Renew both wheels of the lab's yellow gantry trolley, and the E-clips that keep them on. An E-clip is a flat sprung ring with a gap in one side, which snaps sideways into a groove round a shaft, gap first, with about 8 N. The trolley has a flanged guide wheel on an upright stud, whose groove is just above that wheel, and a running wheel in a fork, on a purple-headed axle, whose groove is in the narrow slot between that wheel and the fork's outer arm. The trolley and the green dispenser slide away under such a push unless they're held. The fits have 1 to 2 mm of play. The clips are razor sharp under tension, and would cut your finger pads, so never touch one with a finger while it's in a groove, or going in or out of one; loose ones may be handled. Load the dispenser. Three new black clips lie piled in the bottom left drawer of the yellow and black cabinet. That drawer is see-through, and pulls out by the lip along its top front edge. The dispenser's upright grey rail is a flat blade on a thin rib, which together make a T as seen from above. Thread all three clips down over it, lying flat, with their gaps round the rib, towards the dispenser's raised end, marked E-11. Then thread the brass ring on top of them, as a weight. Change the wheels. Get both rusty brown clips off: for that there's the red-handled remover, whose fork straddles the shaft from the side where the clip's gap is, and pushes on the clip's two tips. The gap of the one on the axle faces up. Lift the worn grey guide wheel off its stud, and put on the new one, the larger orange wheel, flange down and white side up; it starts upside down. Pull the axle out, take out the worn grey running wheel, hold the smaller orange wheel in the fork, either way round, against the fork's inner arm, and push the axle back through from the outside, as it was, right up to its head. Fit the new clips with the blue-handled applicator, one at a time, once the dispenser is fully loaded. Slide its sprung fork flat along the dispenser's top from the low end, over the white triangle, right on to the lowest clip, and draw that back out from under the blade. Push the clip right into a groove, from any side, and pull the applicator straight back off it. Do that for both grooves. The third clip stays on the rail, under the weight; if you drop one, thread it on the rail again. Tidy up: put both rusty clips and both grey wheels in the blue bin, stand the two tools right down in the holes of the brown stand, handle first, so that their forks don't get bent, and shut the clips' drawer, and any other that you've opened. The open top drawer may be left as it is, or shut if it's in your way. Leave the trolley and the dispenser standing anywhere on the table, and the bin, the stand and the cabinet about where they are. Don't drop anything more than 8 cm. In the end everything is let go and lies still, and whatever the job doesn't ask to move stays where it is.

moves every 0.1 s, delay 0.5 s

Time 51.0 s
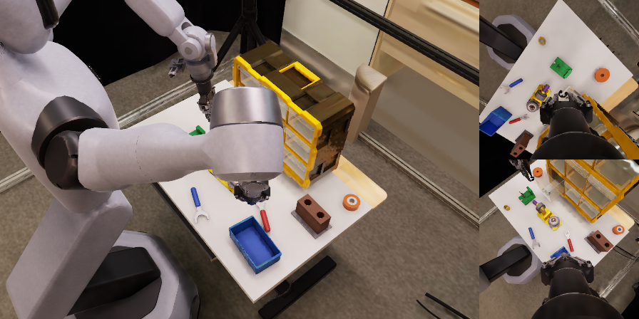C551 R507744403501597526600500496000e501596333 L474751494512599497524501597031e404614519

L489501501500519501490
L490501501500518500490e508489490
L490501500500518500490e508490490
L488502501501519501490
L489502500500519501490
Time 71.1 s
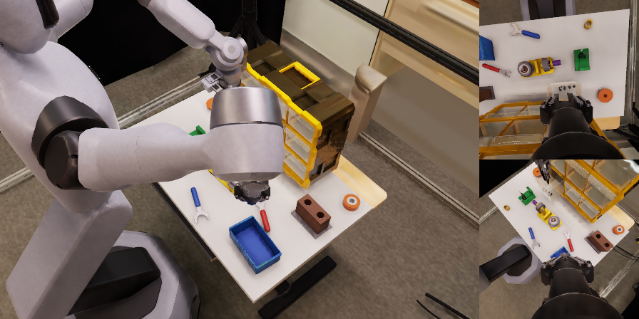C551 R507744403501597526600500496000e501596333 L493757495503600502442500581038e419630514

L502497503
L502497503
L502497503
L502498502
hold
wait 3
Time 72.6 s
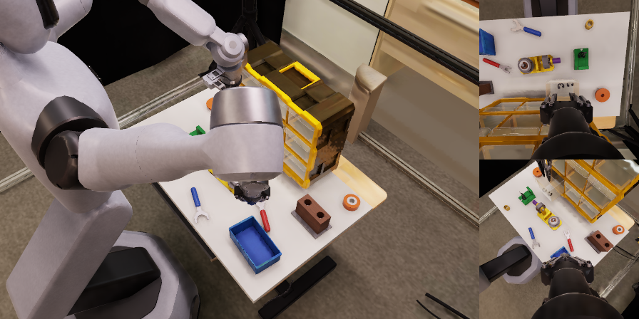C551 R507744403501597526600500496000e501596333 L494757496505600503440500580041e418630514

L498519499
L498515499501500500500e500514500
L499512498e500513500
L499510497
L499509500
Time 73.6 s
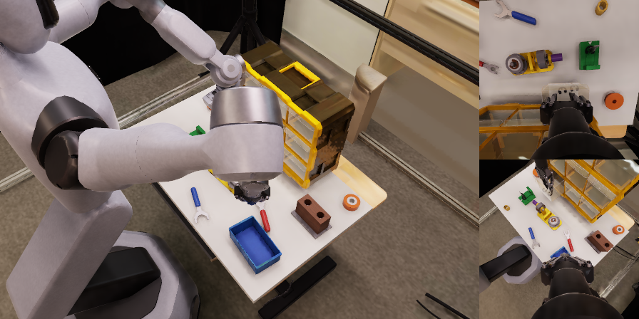C551 R507744403501597526600500496000e501596333 L495774496507600505439500580041e421642513

L499503499
L498503499
L498502498
L498502498
L498502498
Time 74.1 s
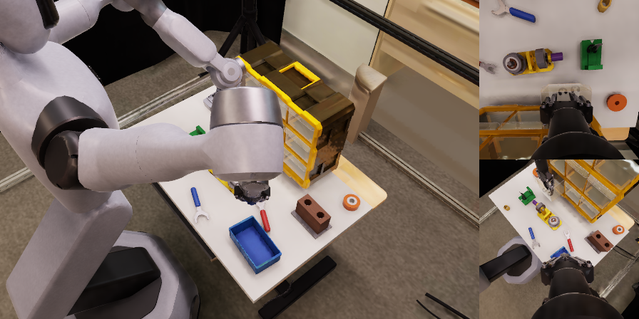C551 R507744403501597526600500496000e501596333 L495776496508600505439500579041e421644513

L498502498
L498502498
L499502499
L499502499
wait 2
L500501499500500500460
L500501499500500500460
L499500499500500500470
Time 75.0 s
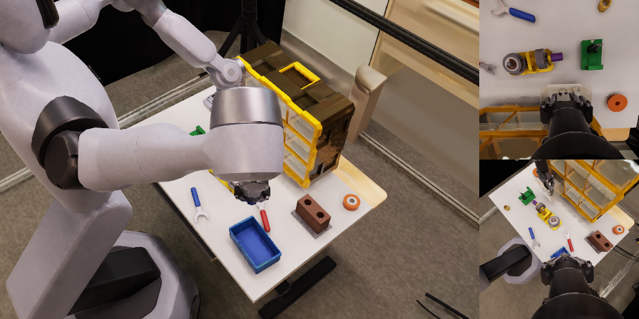C551 R507744403501597526600500496000e501596333 L495776496507600505439500580041e422644513

L499500499500500500470
L499500499499500501470
hold
hold
hold
hold
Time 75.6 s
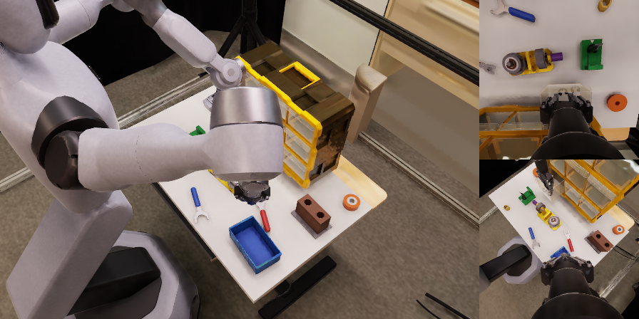C551 R507744403501597526600500496000e501596333 L495776496508600505439500580031e422644513

L500491500
L500482500
L502467501
L503459501
L500454500
L495453499
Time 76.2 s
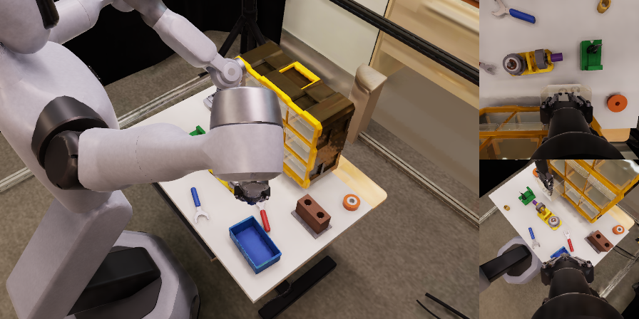C551 R507744403501597526600500496000e501596333 L494776495506600504439500580031e421642513

L489468496
L486484494
L483494494
L487494497
L491495498
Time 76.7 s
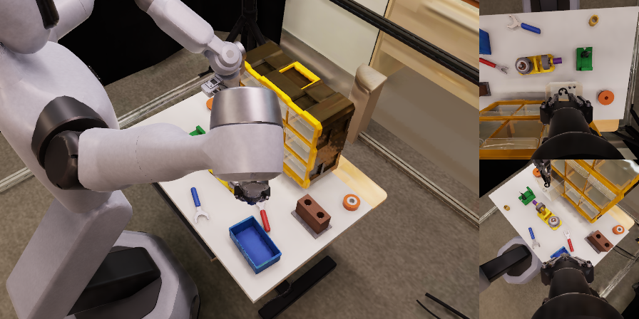C551 R507744403501597526600500496000e501596333 L493757495506600504439500579031e417633516

L493496499
L493497499
L493497500
L493497500
L494497500
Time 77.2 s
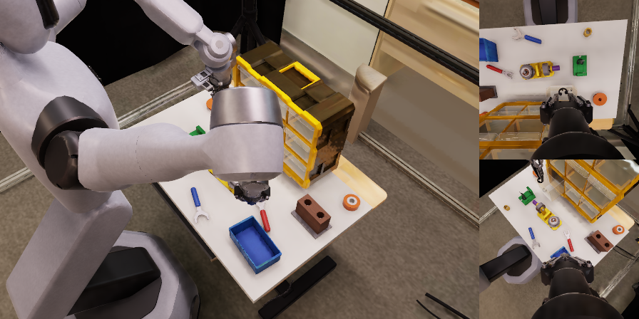C551 R507744403501597526600500496000e501596333 L486752492507600504440501580031e411627518

L496498500
L499499501
L500499503
L500498503
L500498502
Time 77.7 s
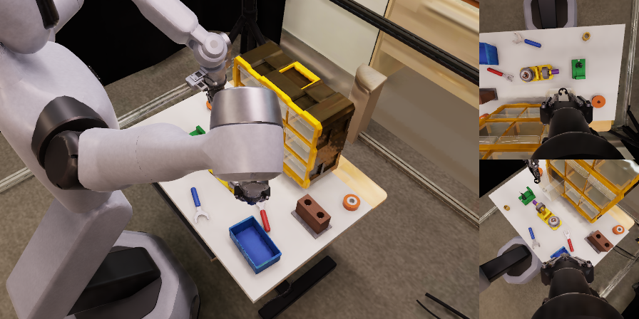C551 R507744403501597526600500496000e501596333 L483752491506600504440501580031e409626519

L501498502
L501498502
L501498502
L501498502
L501498502
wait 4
L490500501500502500490
L481500502500505500490
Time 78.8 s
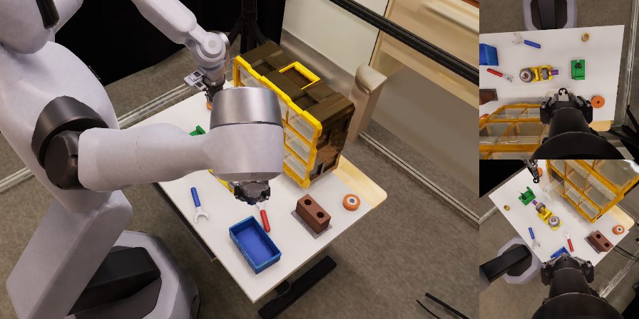C551 R507744403501597526600500496000e501596333 L483751491507600504440501580031e407625520

L470501502500506500490
L465502501500506500490
L469502499499505500490
L469505499499505500490
L467507500500505500490
L466508499499505501490
L480504498499503501490
L486508499499502501490
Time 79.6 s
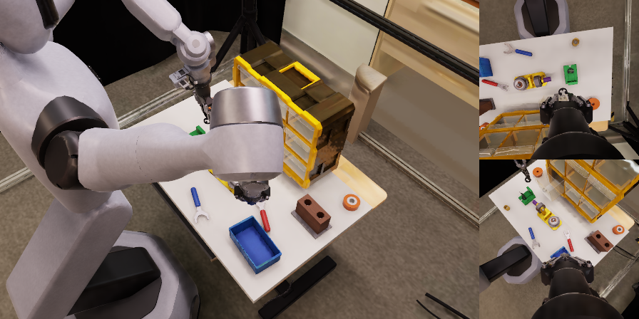C551 R507744403501597526600500496000e501596333 L470752493508600505447500585031e398624524

L488511499500503500490
L485513499499503501490
L488511497
L491509499500501500490
L494508497
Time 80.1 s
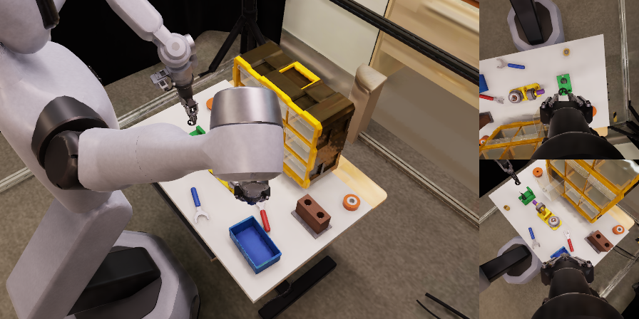C551 R507744403501597526600500496000e501596333 L458754494508600504453500588031e389624527

L496509496
L498509498
L499509499
L499509499499501501490
L499507498
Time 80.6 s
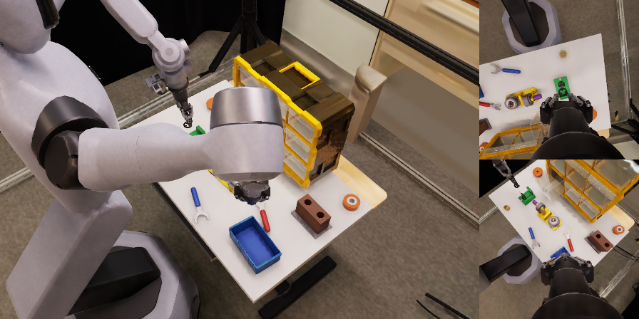C551 R507744403501597526600500496000e501596333 L454759495508600504455500590031e387626528

L498504499
L499502499
L499502499
L499501498
L498501498
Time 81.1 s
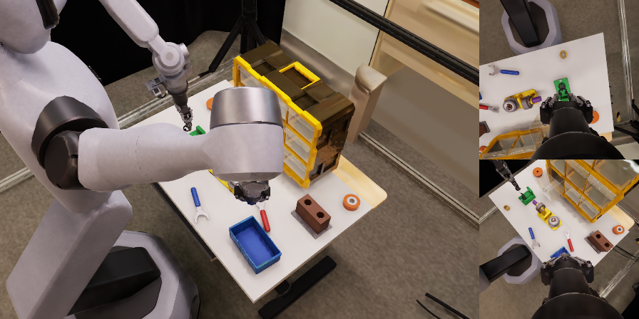C551 R507744403501597526600500496000e501596333 L454762495508600504456500590031e388628528

L498502498
L499501498
L499501498
L499501498
L499501498
L499501498
L499501499
L499501499
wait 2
L499504499
L499507499
L500508500
L500507501
L500504501
hold
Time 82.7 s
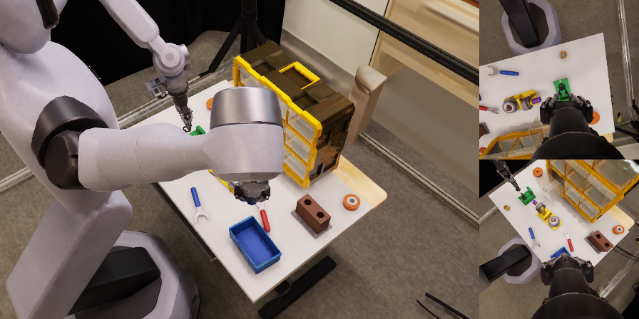C551 R507744403501597526600500496000e501596333 L453763494508600503456500590031e389629528

hold
hold
hold
hold
hold
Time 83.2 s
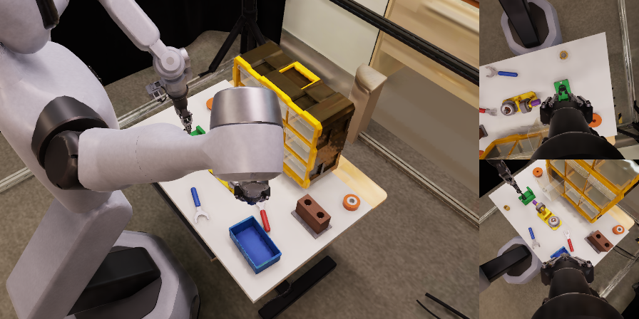C551 R507744403501597526600500496000e501596333 L453766494507600503456500590031e390630528

hold
L501503500
L501506500
L500504500
L499504500
L500506500
L500505500
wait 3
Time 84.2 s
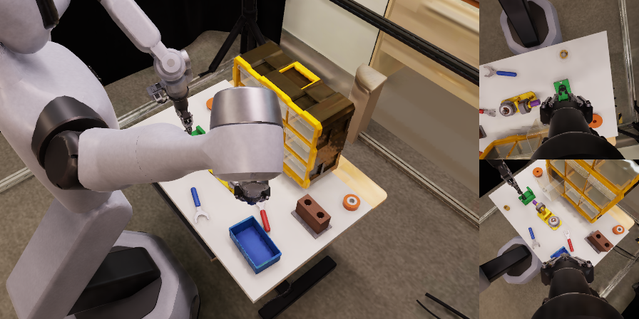C551 R507744403501597526600500496000e501596333 L453767494508600503456500590031e391631528

hold
L500506500
L500511500501500499490
L499512500
L499508500
L500506501
L500507501
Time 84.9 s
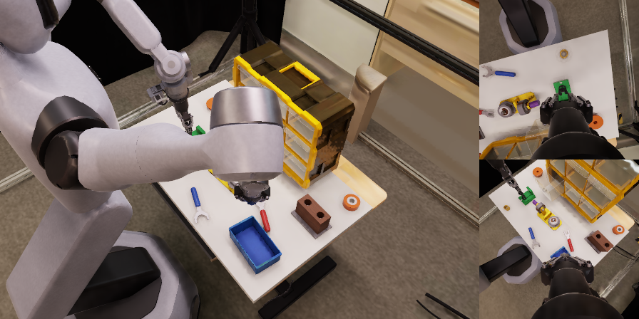C551 R507744403501597526600500496000e501596333 L454769494508600503456500590031e391632527

L499508500
L499508500500499499490
L499508501
L499505501
L499502501
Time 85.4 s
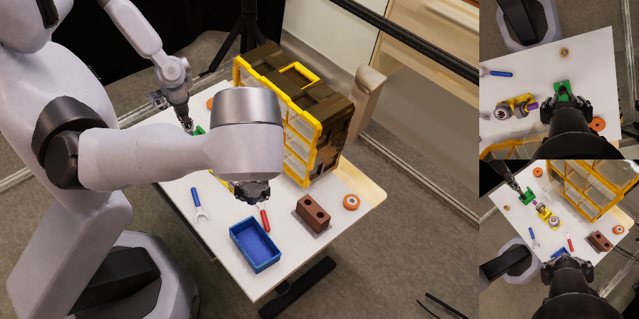C551 R507744403501597526600500496000e501596333 L454774494509600504456500590031e393635527

hold
hold
hold
L500500500501500500514
L500500500501500500512
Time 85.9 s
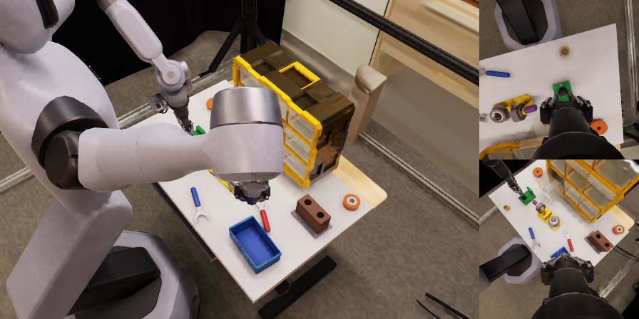C551 R507744403501597526600500496000e501596333 L454777494509599504456500590031e393637527

L500500500500501500510
hold
hold
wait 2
L499491500
L500482500
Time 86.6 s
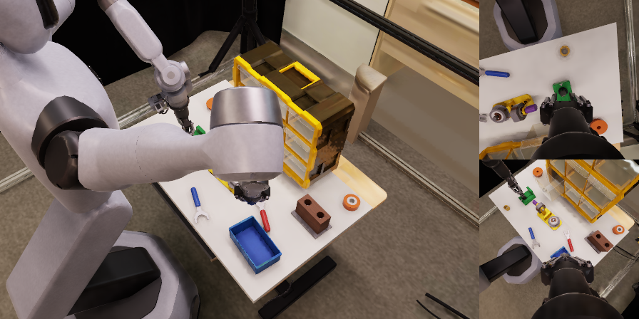C551 R507744403501597526600500496000e501596333 L454777494510599505456500590041e393636527

L501468500
L502459500
L513452501500498500460
L522450502499496501460
L533462505500496500471
L537476508501496499491
L535482508500496500500
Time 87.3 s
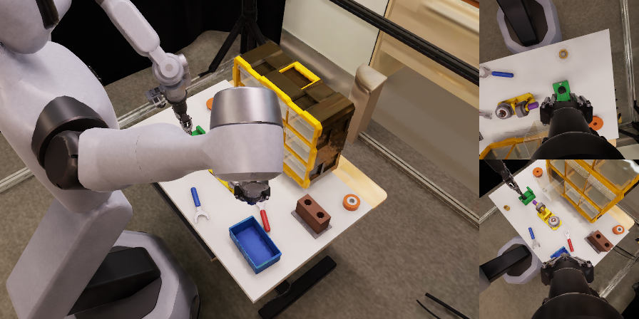C551 R507744403501597526600500496000e501596333 L453766494509600504456500590041e391631527

L537488509500495501500
L539495509500495500500
L537500507500496500500
L522501505
L518504504500498501500
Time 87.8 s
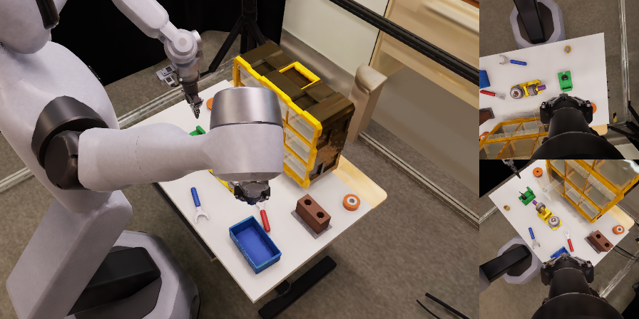C551 R507744403501597526600500496000e501596333 L466750496506600503449501586000e394623525

L517508503499497501500
L518509503500497501500
L515507503e516503492
L512505501500499500500e513501493
L507505502500498500500
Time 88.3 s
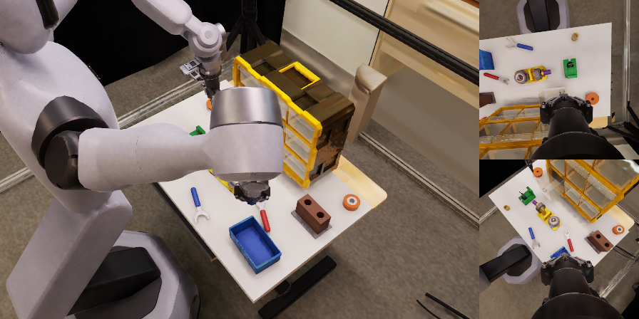C551 R507744403501597526600500496000e501596333 L480749499505600503444500583000e405624521

L505506502
L504507500499499501500
L504507500
L505507500500498501500
L504506499
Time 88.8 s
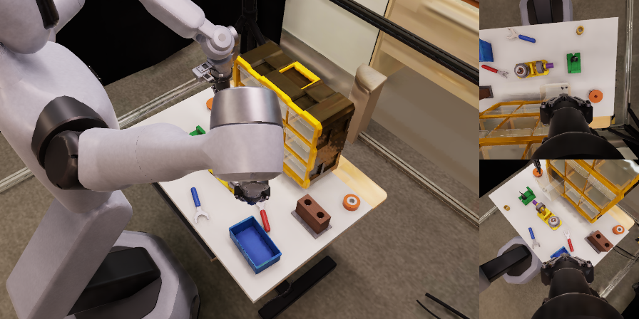C551 R507744403501597526600500496000e501596333 L487753500504600503441500581000e412626518

L502503500
hold
hold
hold
hold
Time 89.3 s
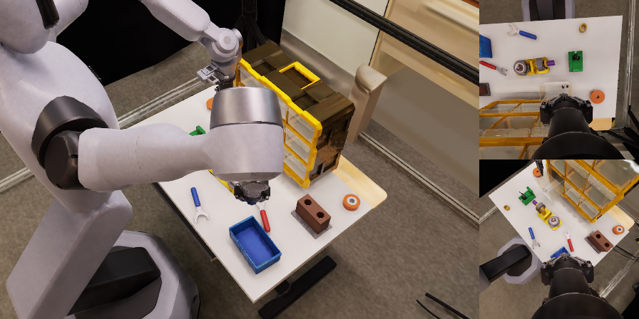C551 R507744403501597526600500496000e501596333 L489756500503600502439500580000e414628517

L497510500501500498500
L495520501502500497500
L493532499
L497536499
L499524501
L500519501
L503520501
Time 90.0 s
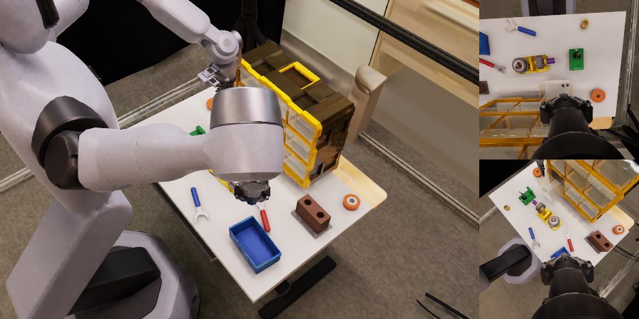C551 R507744403501597526600500496000e501596333 L489759501506600504439500579000e415631517

L501521500
L500517501
L503508500
L504503497501500499500
L504502495
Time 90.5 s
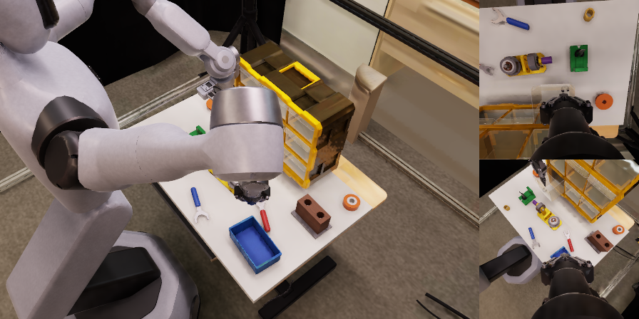C551 R507744403501597526600500496000e501596333 L489773501505600504439500579000e417638516

L503502493
L503502493500500499500
L503502493
L503502493
L503502493500500499500
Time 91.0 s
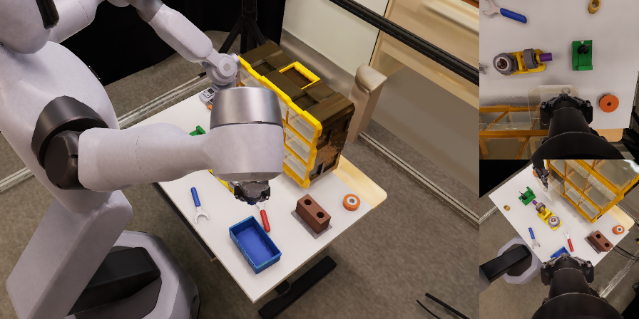C551 R507744403501597526600500496000e501596333 L491776501506600505439500579000e419642515

L503502493
L503502493
L503502493501501500500
L503502493
L503502493500500499500
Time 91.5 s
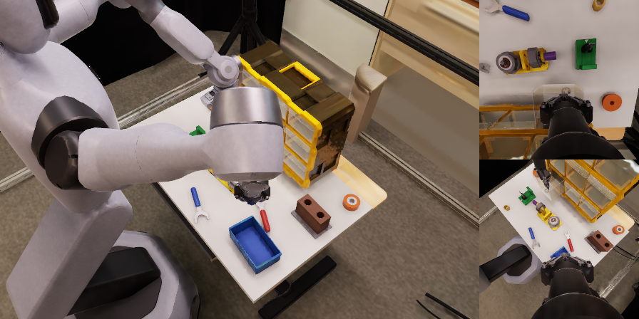C551 R507744403501597526600500496000e501596333 L493776499508599506439500579000e420642514

L503502494
L503502494500501499500
L504502493
L502502494
L500502496
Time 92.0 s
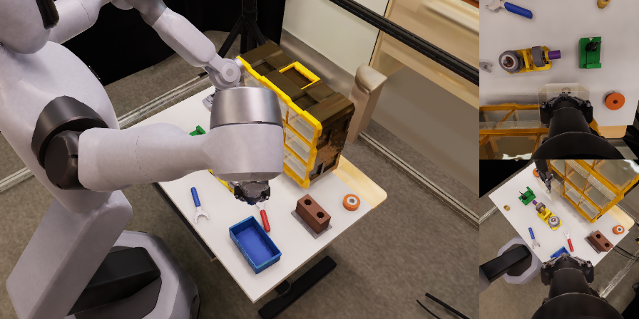C551 R507744403501597526600500496000e501596333 L495776498510599508439500579000e422642512

L499502497
L499502497
L499501497
L498501497
L498501497
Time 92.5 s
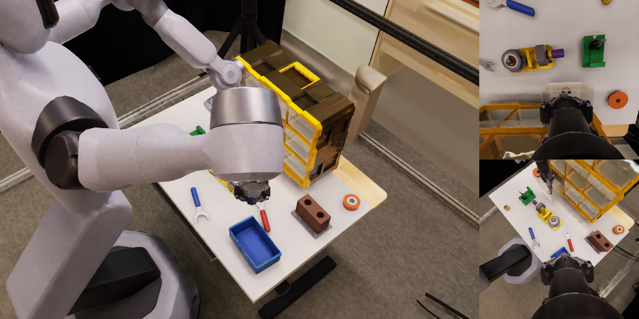C551 R507744403501597526600500496000e501596333 L497776496511599508439500580000e423643512

L498501498
L498501498
L498501498
L498501498
L498501498
L498501498
L498501498
L498501498
L498501498
L498501498
L498493498
L498485498
L501471501
L504461503
L502458504499500501500
L497460504498500503500
L498469507498500504540
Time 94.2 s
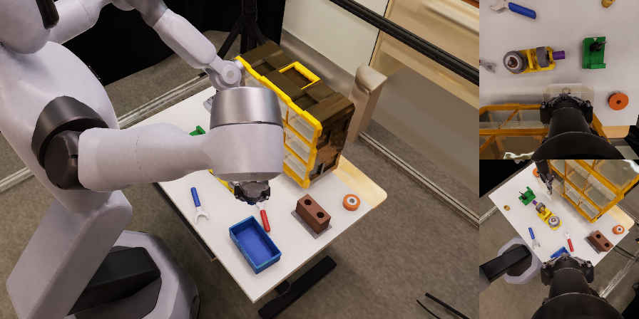C551 R507744403501597526600500496000e501596333 L495775495510599507439500580000e422640512

L498479507497500504540e494494503
L500489507498500502533e496500503
L502495505500499500513
L501499502
L502499501
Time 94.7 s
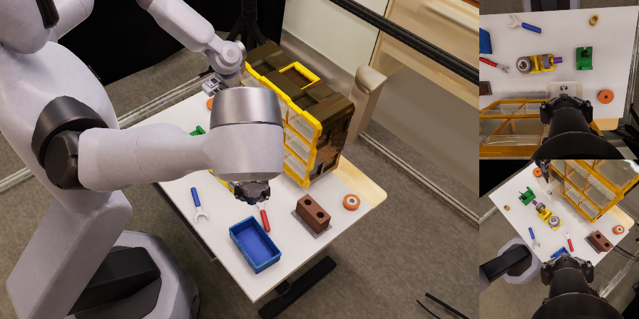C551 R507744403501597526600500496000e501596333 L494758495505600503440500580008e419632514

L501498501
L501498502
L501498503
L502498502
L502498502
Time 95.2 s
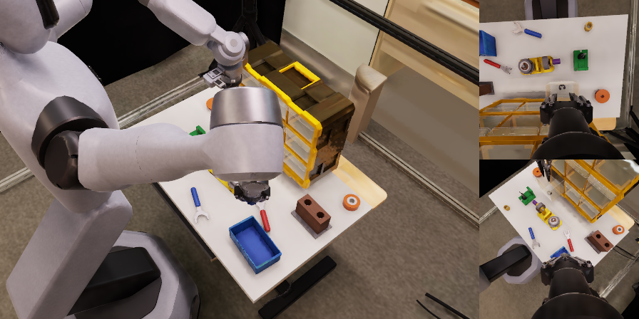C551 R507744403501597526600500496000e501596333 L493756496502600502439500579041e418632515

L501498503
L501498503
L501498502
L502498502
L502498502
L501498502
L501498502
L501498502
L502508503502500498500
L502517504503500496500
L499526501502500497500
L499527501502500498500
L500517501
L500514501
L502514503
L500515502501500499500
L501511502
L501509501
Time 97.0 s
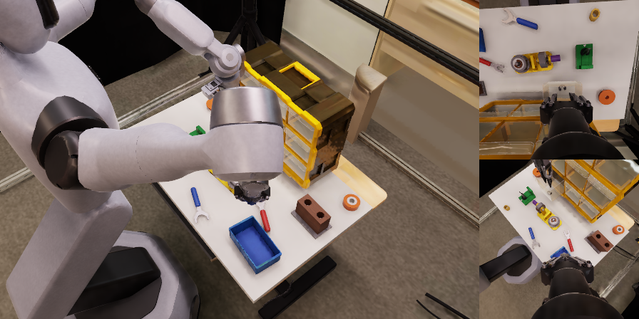C551 R507744403501597526600500496000e501596333 L494766497507600505439500579041e418636515

L502507502
L501507502
L501507502
L501507502
L502506502
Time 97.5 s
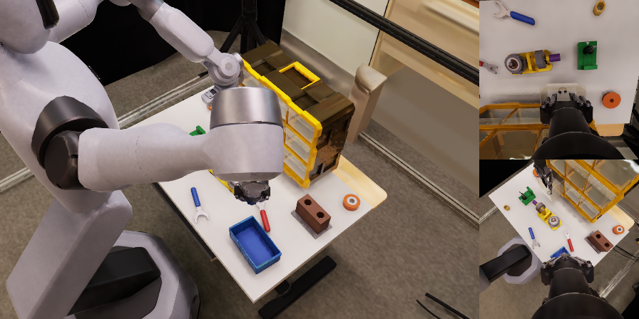C551 R507744403501597526600500496000e501596333 L494773497508599506439500580041e420641514

L502503502
L501500502
hold
hold
hold
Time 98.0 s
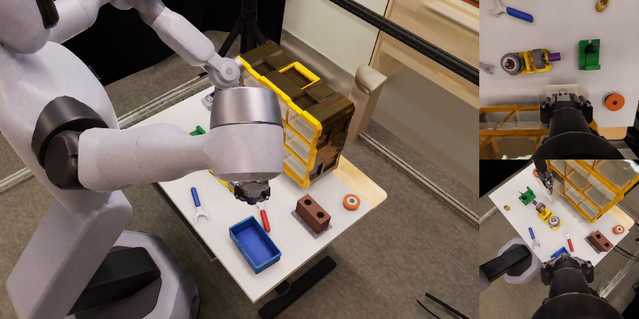C551 R507744403501597526600500496000e501596333 L494776497508599506439500580041e421643514

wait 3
L501500501500500500460
L500500501500500500460
L500500499500500500470
L500500499500500500470
L500500499499500500470
hold
hold
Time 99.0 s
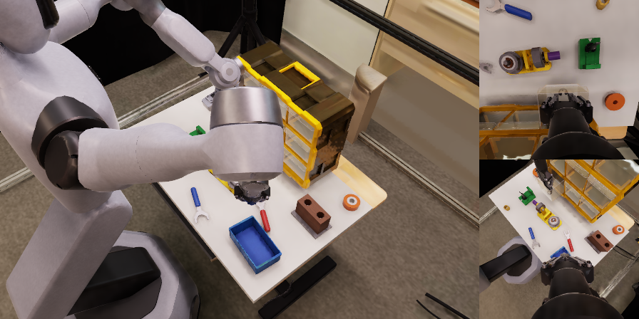C551 R507744403501597526600500496000e501596333 L494776498509599507439500580031e421643513

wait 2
L500491499
L500482499
L502467501
L503458501
L500453500
L495452498
L489468495
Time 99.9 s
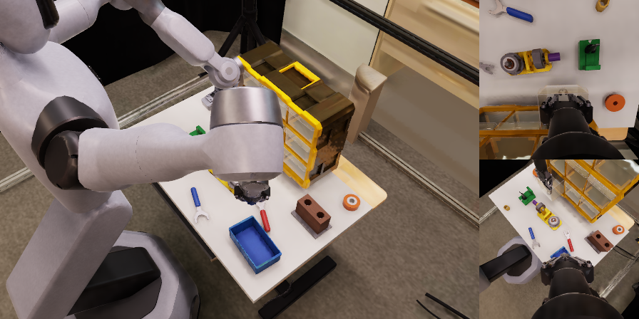C551 R507744403501597526600500496000e501596333 L493774497508600505439501579031e419641514

L487484494
L484494494
L488494497
L492494498
L493496498
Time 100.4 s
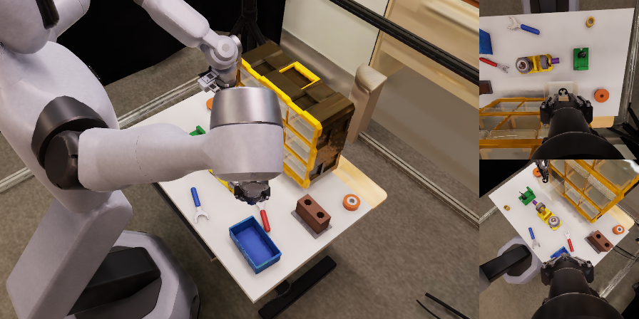C551 R507744403501597526600500496000e501596333 L492754497509599506439501579031e414630517

L493497499
L493497499
L494496500
L494497500
L496498501
